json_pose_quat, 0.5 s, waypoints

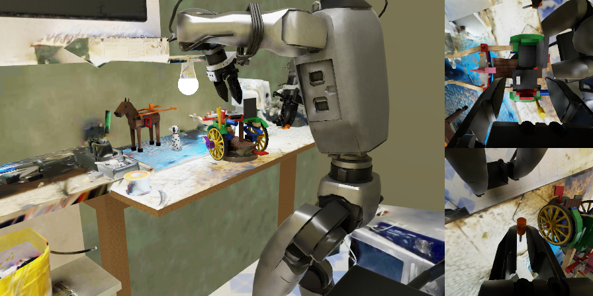R 167 -106 73, -4 40 -92, 29 88 37, 11. L 239 43 154, -14 -36 -92, -96 28 4, 56. Camera -363 749 302, 64 -71 -29, -74 -67 0
{"right": {"position": [0.167, -0.106, 0.073], "rotation": [0.049, -0.137, -0.969, -0.200], "gripper": 0.011}, "left": {"position": [0.239, 0.043, 0.154], "rotation": [0.167, 0.592, -0.782, 0.103], "gripper": 0.056}}

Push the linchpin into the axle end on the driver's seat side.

{"right": {"position": [0.158, -0.095, 0.076], "rotation": [0.128, -0.289, -0.900, -0.301], "gripper": 0.000}, "left": {"position": [0.238, 0.043, 0.154], "rotation": [0.167, 0.592, -0.782, 0.102], "gripper": 0.057}}
